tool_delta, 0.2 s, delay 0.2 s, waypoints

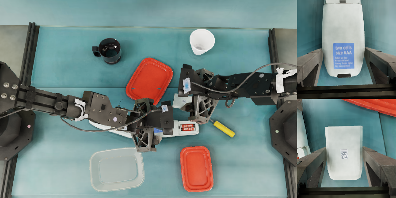R 111 785 229, -47 88 8, 18 1 98, 44. L 32 815 149, 51 86 4, 4 2 -100, 52. Camera 835, 0 96 29, 100 0 0

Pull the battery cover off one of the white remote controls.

R484514525498495507456 L515493504491500510460
